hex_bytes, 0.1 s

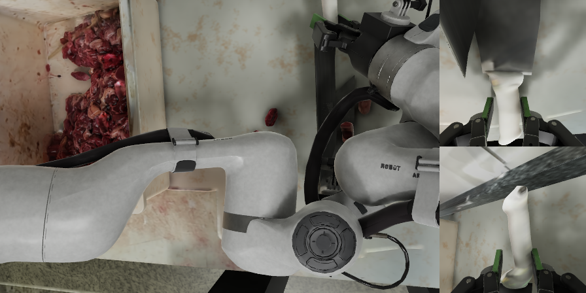R -28 758 160, -56 65 51, 78 61 8, 42. L -19 817 -197, 0 99 -17, 100 -1 -7, 41. Camera 841, -28 96 -7, 96 28 0

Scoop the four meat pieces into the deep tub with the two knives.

800800800800800800F907FD7E87F480A8097FEFD8
